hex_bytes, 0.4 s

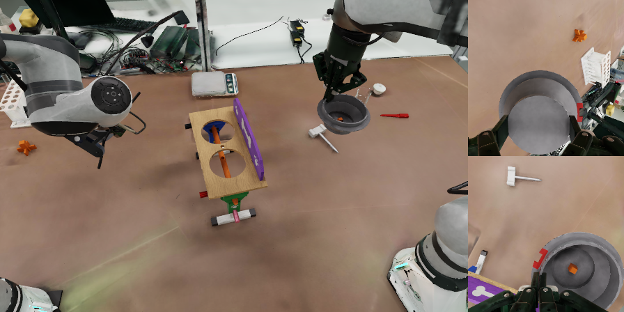R 220 463 544, -2 100 0, 63 1 -78, 4. L -390 603 602, -49 69 53, -72 -66 19, 72. Camera 857, 0 79 62, 100 0 0

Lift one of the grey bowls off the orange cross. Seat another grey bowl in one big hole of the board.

6106C383F80D8047ADFFF7FB7F07E57F87F080EA30
